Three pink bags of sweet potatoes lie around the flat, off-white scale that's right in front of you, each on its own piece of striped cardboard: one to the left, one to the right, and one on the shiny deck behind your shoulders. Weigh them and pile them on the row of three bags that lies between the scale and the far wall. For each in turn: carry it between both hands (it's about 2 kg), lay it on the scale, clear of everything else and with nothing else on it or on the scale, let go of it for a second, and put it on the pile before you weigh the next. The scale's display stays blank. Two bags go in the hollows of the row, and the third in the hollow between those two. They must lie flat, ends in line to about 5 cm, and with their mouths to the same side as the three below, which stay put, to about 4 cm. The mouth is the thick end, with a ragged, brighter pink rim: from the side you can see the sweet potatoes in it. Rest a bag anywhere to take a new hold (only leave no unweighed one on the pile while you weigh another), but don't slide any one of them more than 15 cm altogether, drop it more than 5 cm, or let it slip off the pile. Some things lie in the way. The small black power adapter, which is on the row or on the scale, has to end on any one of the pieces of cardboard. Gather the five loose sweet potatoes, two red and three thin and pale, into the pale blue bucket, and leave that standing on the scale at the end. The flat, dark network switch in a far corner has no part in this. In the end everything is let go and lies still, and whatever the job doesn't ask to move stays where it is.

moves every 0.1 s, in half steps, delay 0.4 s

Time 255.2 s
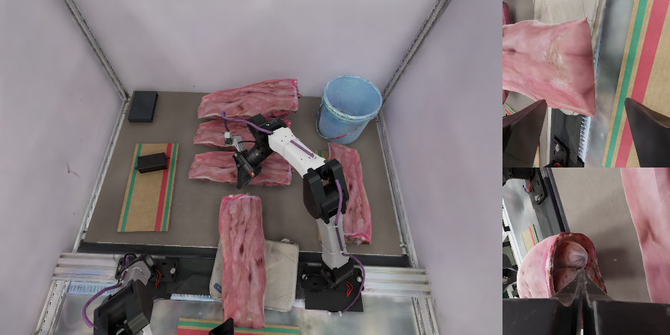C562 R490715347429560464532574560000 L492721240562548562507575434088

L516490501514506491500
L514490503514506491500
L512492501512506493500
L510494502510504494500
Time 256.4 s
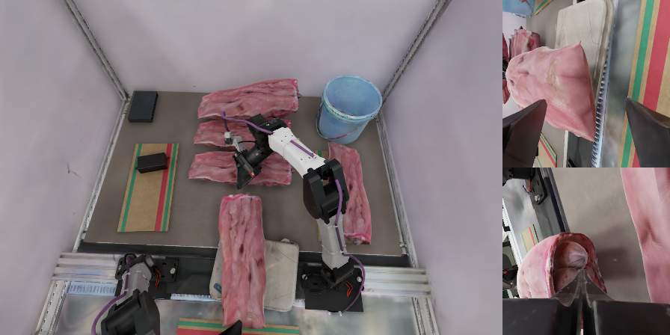C562 R490715347429560464532574560000 L496721241570534563508584446088

hold
hold
hold
hold
hold
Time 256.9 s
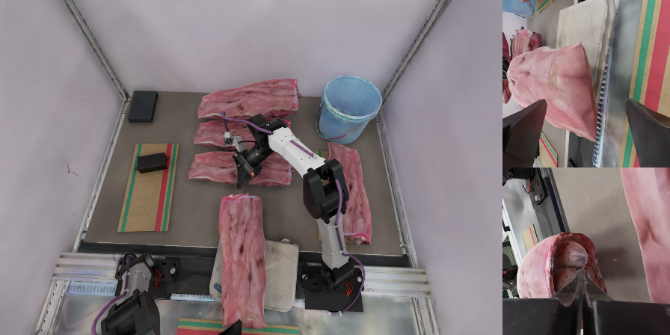C562 R490715347429560464532574560000 L496721241570534563507584446088

R502506494498498498500 L504498506
R501512486 L505498516500496500500
R501518476494494496500 L507500528502494500500
R502526466492492494500 L508500538504492502500
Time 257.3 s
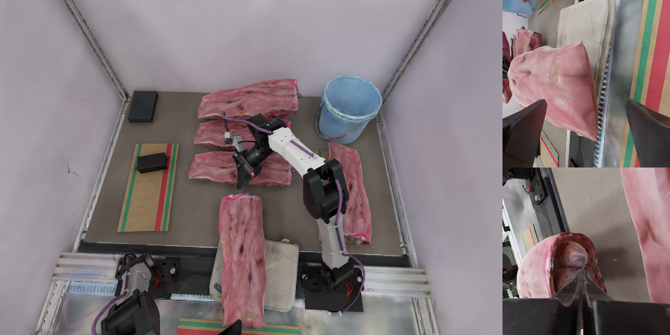C562 R490715347429560464532574560000 L496720241570534563508584447088

R502524462490492492500 L508500548504490502500
R504524460490492492500 L509500556506488504500
R506518466490492492500 L504498552508490504500
R507514470492494494500 L504494546508492504500
R507512478494494496500 L500492540508494504500
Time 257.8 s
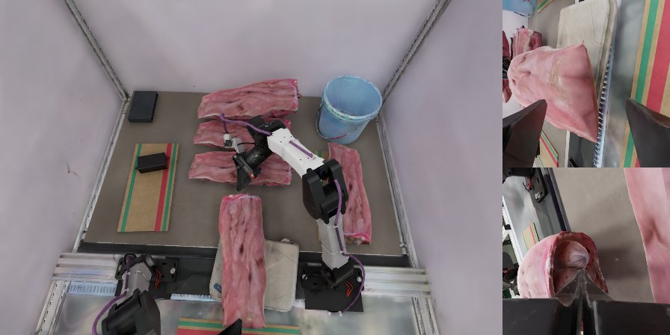C562 R490716344430560461532575559000 L497721243568534565509584447088

R507512482496496496500 L498490536508496504500
R505510486496496496500 L497490530506498502500
R505510486 L497490524506498502500
R505510486 L497488520
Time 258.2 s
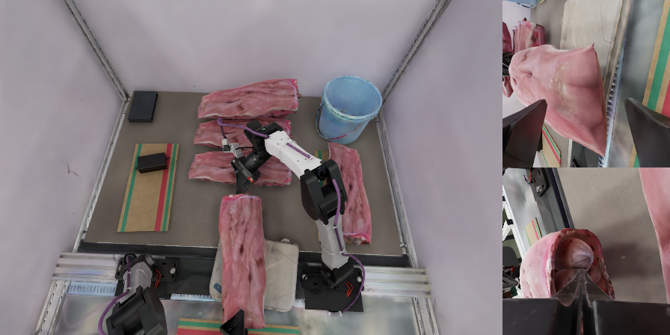C562 R490717341432560458532576557000 L498722248565534568510585449088

R505510488 L499486518
R505510488 L499486518
R506510490 L499486518
R504508490 L499486518
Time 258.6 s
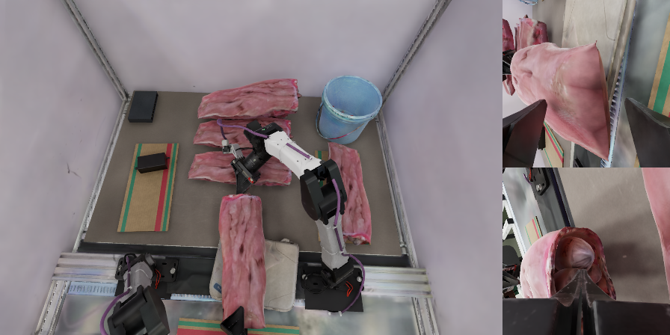C562 R490717341432560458532576557000 L497722249564533570509586450088

R504506490 L499486518
R504504490 L501488516
R504504492 L501488514506500502500
R504504492 L501488514506500502500
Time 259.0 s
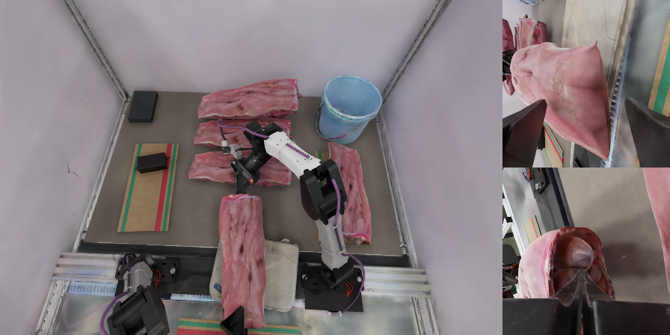C562 R490718340432560458531576558000 L497722250564533569510586450089

R504502492 L501488514506500502500
R504502492 L501490512508500504500
R504502492 L501490512508500504500
R504502492 L500490510508500504500
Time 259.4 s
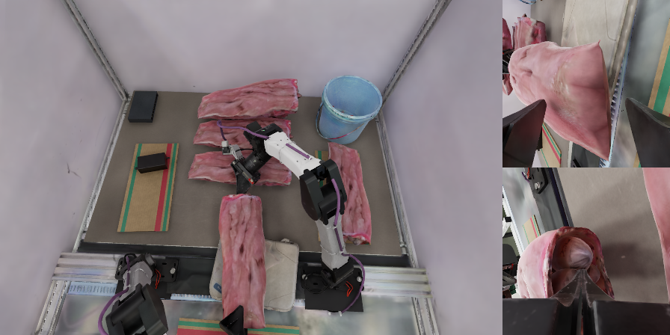C562 R490718340432560458531576558000 L497722250564534569511585449089

R504502492 L500490510508500504500
R504502492 L500490510508500504500
R504502492 L500490510508500504500
R504502492 L500490510508500504500
R504502492 L500490510508500504500
R504502492 L500490510508500504500
R504502492 L500490510508500504500
R504502492 L500490510508500504500
R510494453475498489500 L496482536525500515500
R514486415455496482500 L489476561541498526500
R516462383435496477500 L488452579560500533467
R519438353417496472500 L487428595576502542467
R513412353413498478500 L492404592584506540473
R507382355411502486500 L498376592592512538482
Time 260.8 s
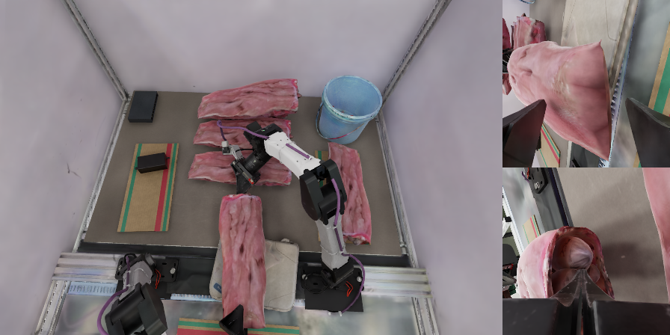C562 R490718340432560458531576558000 L497722250564534569511585448090

R505360356409504490500 L500362590594514536482
R505342354408506492500 L502352590596516531482
R511336353404508493500 L495342594596518533490
R515330353401510491500 L489336597598520537490
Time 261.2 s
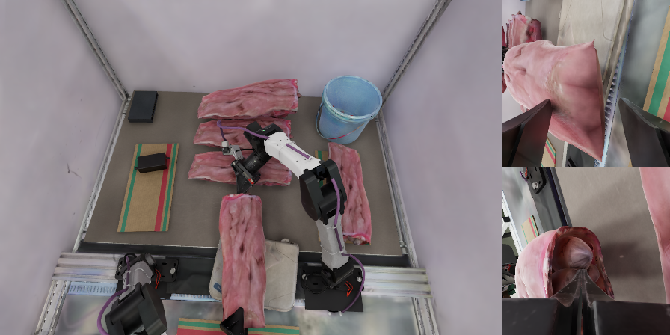C562 R490719340433561458531575558000 L497722249564535569512583446074

R521326363404516497500 L479326601598522535490
R528318371406520501500 L469320606598524537490
R540318378408526506500 L457326614600528537490
R546318380410530510500 L450336619600530535486
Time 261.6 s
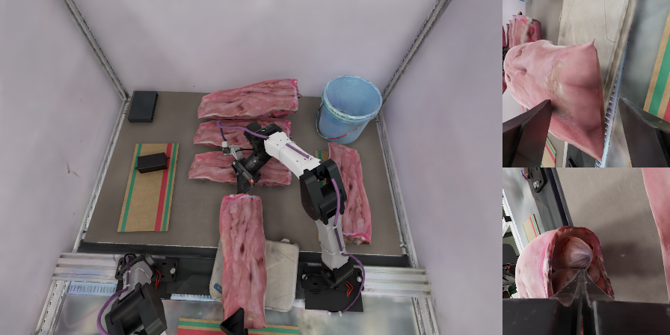C562 R490718340433561457532576557000 L497721249564535568513583445074

R546322374411532516500 L446354625598530531492
R540330372413532522500 L448368629597526527494
R534340368415532526500 L450384629595522523494
R530346366417532530500 L452394630593520520494
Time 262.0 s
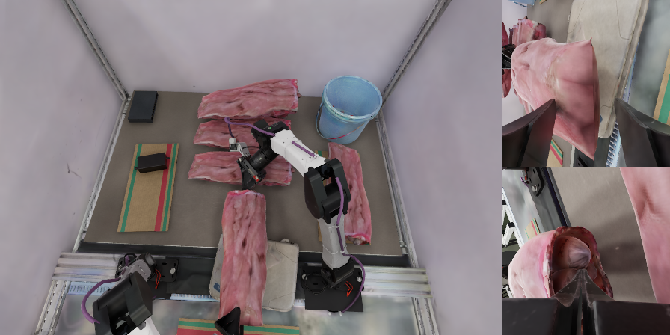C562 R496718344430561462537576553000 L494714251568536564510582443064

R523346363417532532500 L456400630591518512504
R519346359418530534500 L458402630586516506500
R513342353418528536500 L466402628582514496500
R505342350418528538500 L472402623578510488500
